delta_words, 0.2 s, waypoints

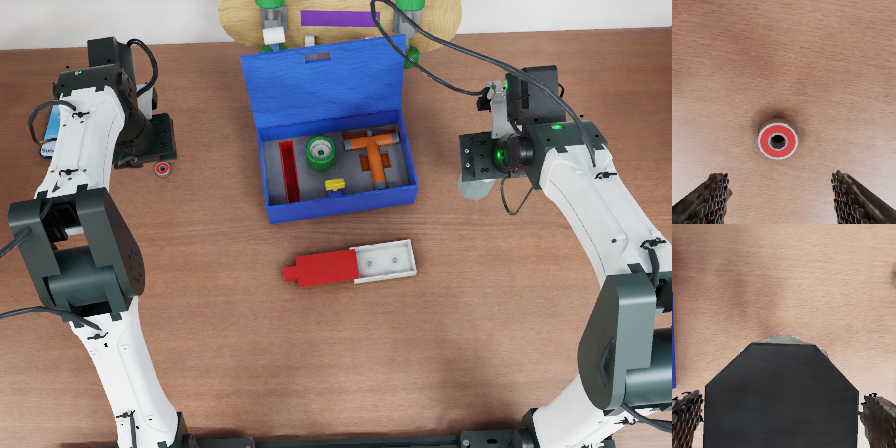R 231 772 416, -5 90 44, 100 1 9, 75. L -317 831 451, -2 99 15, 98 0 18, 51. Camera 891, -1 93 37, 100 1 0

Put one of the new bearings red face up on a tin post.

R left 1 up 21 away 11 tipaway 2 open 1 L left 2 down 23 near 3 tipnear 1
